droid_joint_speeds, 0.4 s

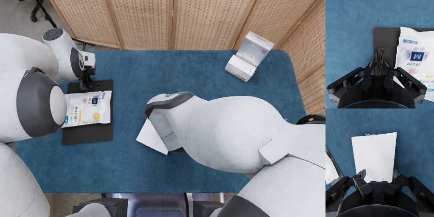R joints 28 14 7 -149 90 170 -75, 373 -31 34, 13 34 -93, -37 -86 -36, 85. L joints 1 36 10 -112 -11 147 56, 605 369 19, 0 0 -100, -99 -13 0, 34. Camera 146 -12 837, 38 1 -93, 3 -100 0

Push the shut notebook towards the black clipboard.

[-0.01, -0.04, 0.01, -0.06, 0.09, -0.01, -0.11, 0.00, 0.06, 0.15, 0.00, 0.31, -0.01, -0.15, 0.00, 0.88]
